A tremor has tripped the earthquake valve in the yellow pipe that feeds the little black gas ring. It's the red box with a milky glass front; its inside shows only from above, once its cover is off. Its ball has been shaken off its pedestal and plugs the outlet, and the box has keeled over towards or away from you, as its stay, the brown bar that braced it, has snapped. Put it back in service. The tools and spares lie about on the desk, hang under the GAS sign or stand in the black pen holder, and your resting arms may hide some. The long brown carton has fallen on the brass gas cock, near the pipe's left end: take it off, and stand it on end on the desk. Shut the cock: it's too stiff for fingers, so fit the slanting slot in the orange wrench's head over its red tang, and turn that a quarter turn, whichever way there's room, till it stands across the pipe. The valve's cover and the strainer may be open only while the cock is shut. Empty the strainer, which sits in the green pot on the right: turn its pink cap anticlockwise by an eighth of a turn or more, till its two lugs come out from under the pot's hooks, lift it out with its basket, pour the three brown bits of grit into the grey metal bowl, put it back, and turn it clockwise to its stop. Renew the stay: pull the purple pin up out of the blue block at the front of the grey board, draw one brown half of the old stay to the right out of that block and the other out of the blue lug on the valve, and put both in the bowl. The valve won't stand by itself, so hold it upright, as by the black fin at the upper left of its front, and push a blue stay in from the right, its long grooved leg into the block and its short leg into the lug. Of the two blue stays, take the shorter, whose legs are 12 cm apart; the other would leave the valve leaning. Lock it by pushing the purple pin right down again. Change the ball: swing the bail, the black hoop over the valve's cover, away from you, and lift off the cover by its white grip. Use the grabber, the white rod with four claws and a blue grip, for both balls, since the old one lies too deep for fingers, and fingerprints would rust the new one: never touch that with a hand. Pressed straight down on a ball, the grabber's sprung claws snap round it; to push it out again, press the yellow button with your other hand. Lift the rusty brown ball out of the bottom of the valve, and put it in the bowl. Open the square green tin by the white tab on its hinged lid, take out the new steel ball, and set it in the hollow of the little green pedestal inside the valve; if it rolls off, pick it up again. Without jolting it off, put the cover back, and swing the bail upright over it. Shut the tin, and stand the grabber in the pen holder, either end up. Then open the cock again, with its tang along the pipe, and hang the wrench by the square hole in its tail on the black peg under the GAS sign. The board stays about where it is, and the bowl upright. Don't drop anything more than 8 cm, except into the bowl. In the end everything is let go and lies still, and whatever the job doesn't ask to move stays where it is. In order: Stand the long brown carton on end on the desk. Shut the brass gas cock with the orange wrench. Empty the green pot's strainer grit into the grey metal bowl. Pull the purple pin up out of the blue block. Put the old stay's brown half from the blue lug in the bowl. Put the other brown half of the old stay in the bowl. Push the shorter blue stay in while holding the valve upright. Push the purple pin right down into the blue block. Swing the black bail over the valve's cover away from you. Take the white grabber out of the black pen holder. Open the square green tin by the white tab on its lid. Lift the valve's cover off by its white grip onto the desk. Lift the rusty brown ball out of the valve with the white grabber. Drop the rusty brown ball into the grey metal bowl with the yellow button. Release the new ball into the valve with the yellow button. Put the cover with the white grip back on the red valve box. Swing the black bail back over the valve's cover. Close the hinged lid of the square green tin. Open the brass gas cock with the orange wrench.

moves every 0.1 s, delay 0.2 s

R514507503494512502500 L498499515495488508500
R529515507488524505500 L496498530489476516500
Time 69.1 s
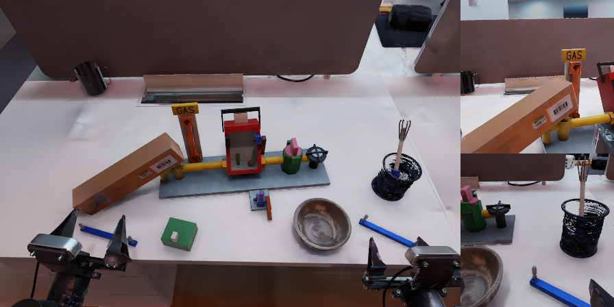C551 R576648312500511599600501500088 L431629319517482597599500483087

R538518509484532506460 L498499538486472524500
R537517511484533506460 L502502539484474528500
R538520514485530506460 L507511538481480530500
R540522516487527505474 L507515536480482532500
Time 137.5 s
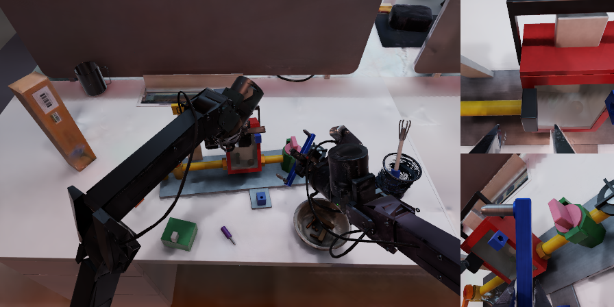C551 R534636356475545586572568485010 L491639375497582557600499508029

R498490503503499502491
R498491503503500502491
R499493502
R500496501
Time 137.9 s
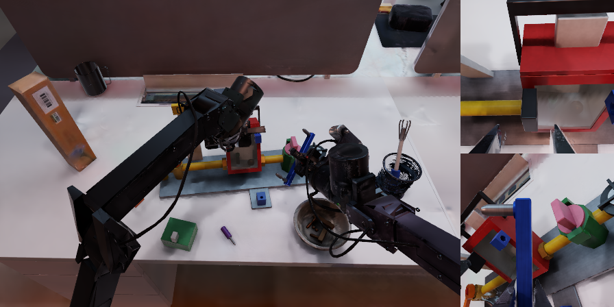C551 R533635357474544586571569487010 L491639375497582557600499508029

R500497500
hold
hold
hold
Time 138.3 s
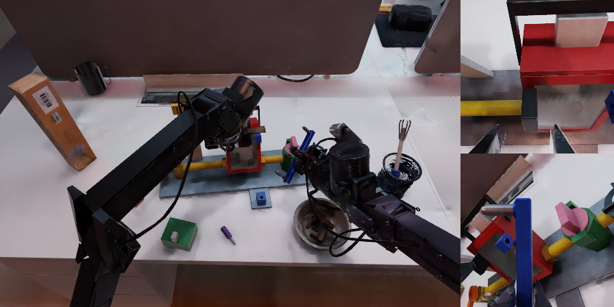C551 R533634357474543586571569487010 L491639375497582557600499508029

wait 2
L500507506
L499514512
L499518512499501501500
L498521510
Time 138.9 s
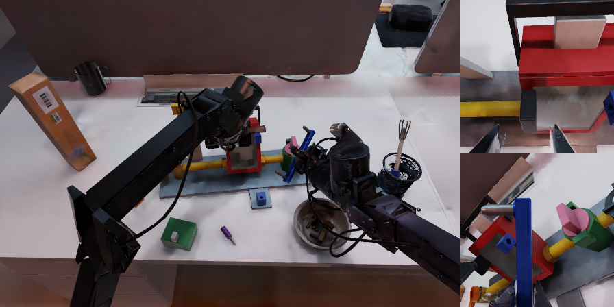C551 R533634357474543587571569487010 L492640375497582558600498508029

L500514505498501501479
L501508503499501500479
L502505501499501500490
L500505500
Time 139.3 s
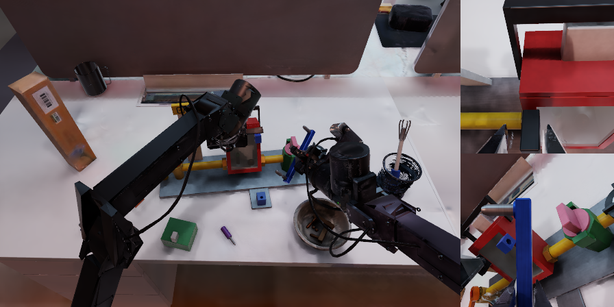C551 R533634357474543587571569487010 L491644379497582557600499508012

L500505500
L500505501
L501505500499501500505
L501504500
L502506490495501499500
L504507480491500499500
R497508505510498489491 L504511470487501499500
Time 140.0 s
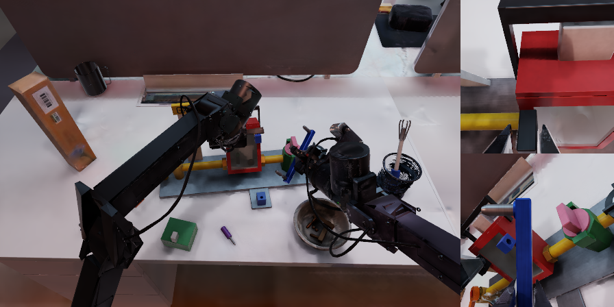C551 R533634357474542587571569487010 L491644379496582558600499508012

R494514510520497478491 L504514463484501498500
R491527511524497469491 L504515466485501498500
R491532510525497466491 L504515471486501498500
R491536509524499465491 L503512480489500498500
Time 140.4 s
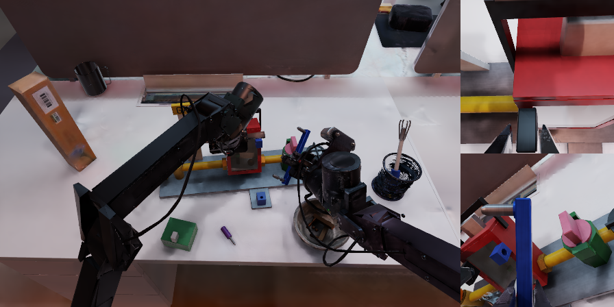C551 R531638359478534591582557499010 L492645373497586552600499508012

R491538508523500465491 L502510484491500498500
R492533505517501472491 L502509487493500499500
R493528503511501479491 L501509489494500499500
R497513501506501489491 L501509489494500499500
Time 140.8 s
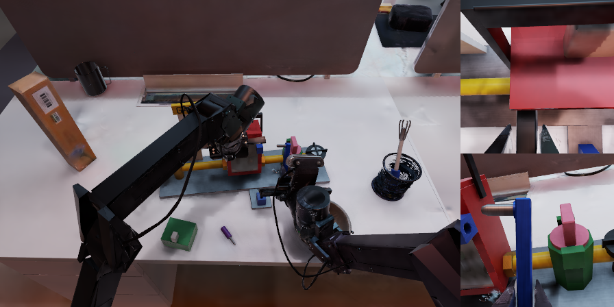C551 R527655362486519597598515511010 L492646370497588547600499508012

R500504500503500495491 L501508489494500499500
R501498500 L502507490494500499500
L502508491494500499500
R501503500 L501507492495500499500
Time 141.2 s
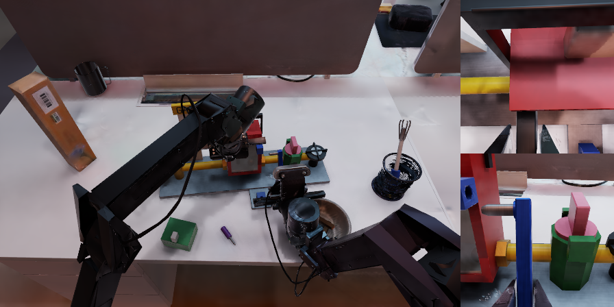C551 R525659363489513599599500511010 L492646369497589546600499508012

R501503500 L500505496
R501502500 L500503499
L501502499
L501502499
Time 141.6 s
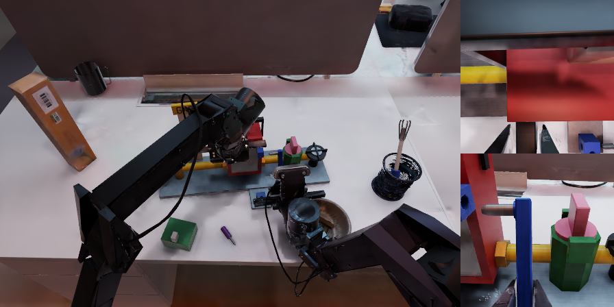C551 R525659363489513599599500511010 L492647367497590543600499508012

L501502499
R500501498 L501503499501501500500
R500501498 L501503499502500500500
R497501498 L501502500504500500500
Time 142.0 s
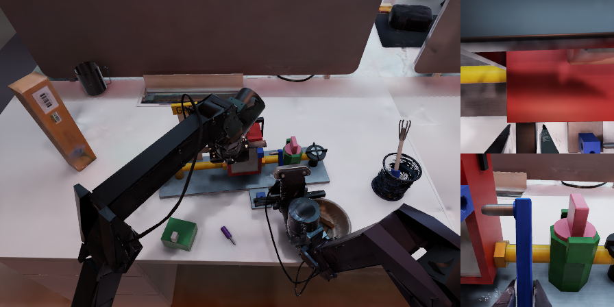C551 R526660363489513599599500511010 L492648366498590543600499507012

R494500499 L501501501506500500500
R492500499 L501501502505500501500
R492499500 L501500503505500501500
R495500500 L500499504504500500500
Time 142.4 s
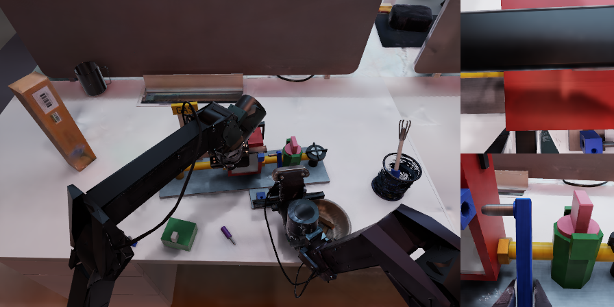C551 R524660362488513598599500512010 L492649364497589545600499507012

R494501499 L500498505503500500500
R493501499 L500498505
R493501499 L500498505
R492502499499500501491 L500498505
